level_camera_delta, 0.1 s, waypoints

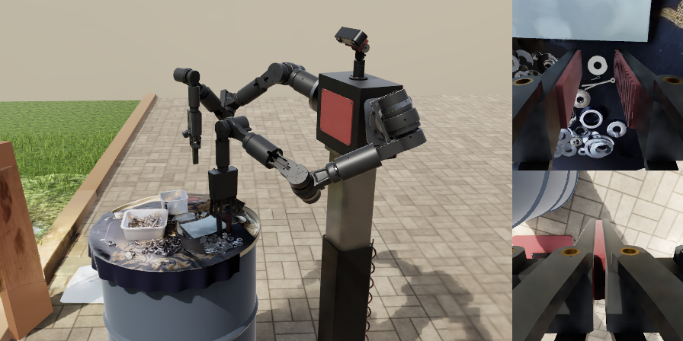R -260 740 2153, -1 100 -1, -34 0 94, 0. L -111 818 1652, 0 100 1, 83 0 55, 26. Camera 838, 0 34 94, 100 0 0

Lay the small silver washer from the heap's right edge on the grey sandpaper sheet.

R500500500500501499500 L500503500500500500500
